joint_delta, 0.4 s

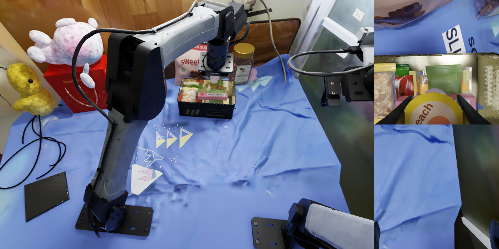R joints -19 68 78 -76 0 -17, 236 -310 237, 38 -13 -92, -6 -99 11, 98. L joints -33 130 126 -67 -11 -28, 447 -23 131, 37 0 -93, -5 -100 -2, 37. Camera -76 -2 542, 60 10 -79, 10 -99 -5

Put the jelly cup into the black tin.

R500500500500500500501 L496522468563493487463
